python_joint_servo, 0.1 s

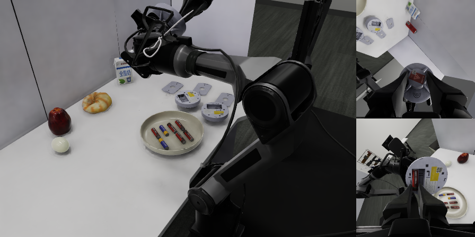R joints 39 87 -89 48 54 -17, 232 54 404, 12 89 -45, 73 -39 -57, 13. L joints -8 62 -50 -84 50 -42, 269 99 378, 50 -85 -17, 68 26 69, 43. Camera -159 683 651, 43 -67 -60, -84 -54 -1
right.servo_j([0.680, 1.513, -1.552, 0.841, 0.947, -0.292])
right.gripper.move(0.013)
left.servo_j([-0.138, 1.077, -0.871, -1.467, 0.879, -0.733])
left.gripper.move(0.043)

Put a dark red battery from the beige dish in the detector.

right.servo_j([0.699, 1.463, -1.449, 0.891, 0.853, -0.343])
right.gripper.move(0.000)
left.servo_j([-0.146, 1.074, -0.868, -1.463, 0.895, -0.723])
left.gripper.move(0.020)
